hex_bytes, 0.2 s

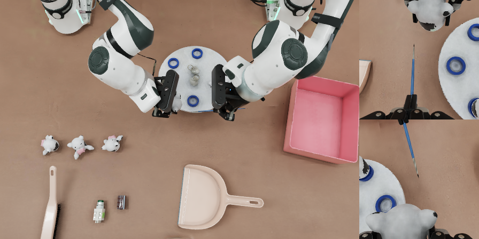R -35 848 356, 51 86 1, -23 15 -96, 53. L 107 813 323, -37 93 0, 3 1 100, 3. Camera 1047, -2 94 34, 100 2 0

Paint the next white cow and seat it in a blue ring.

8227A182471877C9DFDA77B18477D37ED7BA80BFFF
